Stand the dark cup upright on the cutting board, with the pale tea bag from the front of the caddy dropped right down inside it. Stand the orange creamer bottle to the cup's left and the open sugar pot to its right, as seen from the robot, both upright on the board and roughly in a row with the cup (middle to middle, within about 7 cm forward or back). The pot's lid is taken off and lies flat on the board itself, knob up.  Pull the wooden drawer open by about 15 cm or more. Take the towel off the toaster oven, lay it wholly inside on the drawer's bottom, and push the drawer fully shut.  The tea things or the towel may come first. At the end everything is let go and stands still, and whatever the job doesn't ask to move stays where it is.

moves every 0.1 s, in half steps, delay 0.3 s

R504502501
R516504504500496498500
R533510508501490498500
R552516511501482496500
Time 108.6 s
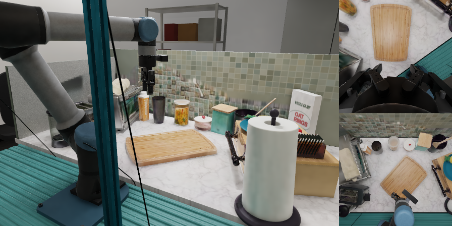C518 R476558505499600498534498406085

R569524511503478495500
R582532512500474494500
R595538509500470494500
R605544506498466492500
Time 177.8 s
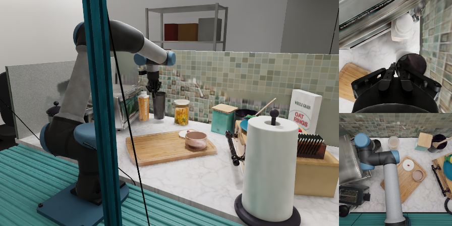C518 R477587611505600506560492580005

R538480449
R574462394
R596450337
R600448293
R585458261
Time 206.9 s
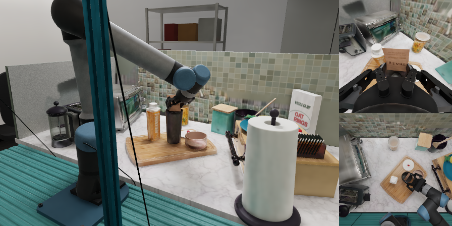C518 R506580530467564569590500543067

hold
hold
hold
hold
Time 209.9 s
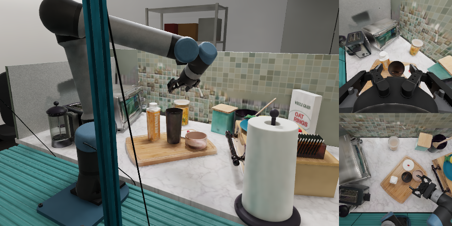C518 R510559522467564569590500543081

done
